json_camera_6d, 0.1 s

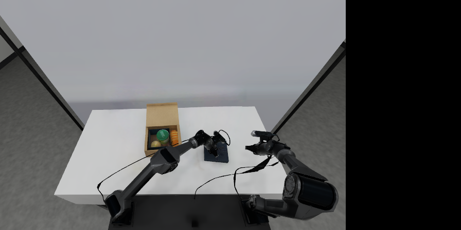R 457 195 859, 10 26 96, -98 -11 14, 7. L 262 224 1001, 43 46 78, -36 -71 61, 20. Camera 966, -3 -64 -76
{"right": {"position": [0.457, 0.195, 0.859], "rotation": [-0.143, 0.959, -0.244, -0.984, -0.113, 0.136], "gripper": 0.007}, "left": {"position": [0.262, 0.224, 1.001], "rotation": [-0.831, 0.539, 0.140, -0.356, -0.707, 0.612], "gripper": 0.020}}

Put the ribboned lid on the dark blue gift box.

{"right": {"position": [0.457, 0.195, 0.859], "rotation": [-0.143, 0.959, -0.243, -0.984, -0.113, 0.136], "gripper": 0.007}, "left": {"position": [0.263, 0.228, 1.006], "rotation": [-0.832, 0.535, 0.145, -0.349, -0.709, 0.613], "gripper": 0.004}}
